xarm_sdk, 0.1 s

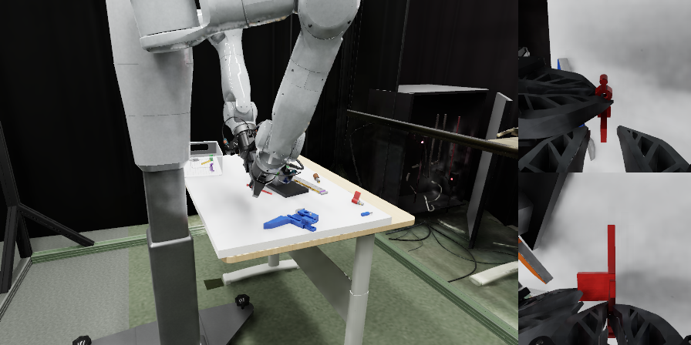R 233 -7 70, -1 71 -71, -50 -62 -61, 6. L 260 13 77, 0 -71 -70, 0 70 -71, 20. Camera -75 -883 422, 33 89 -32, 94 -35 0
right.set_servo_cartesian([232.5, -7.4, 69.7, -139.3, 20.9, -22.0])
right.set_gripper_position(62)
left.set_servo_cartesian([260.2, 12.5, 76.9, -134.6, 0.0, -179.9])
left.set_gripper_position(221)

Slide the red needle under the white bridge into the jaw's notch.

right.set_servo_cartesian([232.4, -7.3, 69.7, -139.3, 20.9, -21.9])
right.set_gripper_position(0)
left.set_servo_cartesian([260.3, 9.5, 72.5, -135.1, -0.1, -179.4])
left.set_gripper_position(141)
